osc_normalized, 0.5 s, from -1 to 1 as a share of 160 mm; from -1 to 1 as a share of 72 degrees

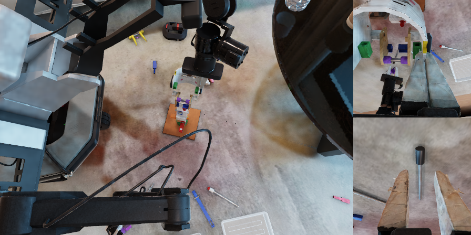R 151 -323 57, -2 -2 -100, -80 60 0, 27. L 369 28 338, -3 -17 -99, 97 -24 1, 4. Camera 298 -308 987, 0 33 -94, 100 0 0

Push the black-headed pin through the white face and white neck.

[0.000, 0.001, 0.002, 0.000, 0.001, 0.001, 0.47, 0.003, -0.004, -0.149, -0.002, -0.003, -0.002, 1.00]
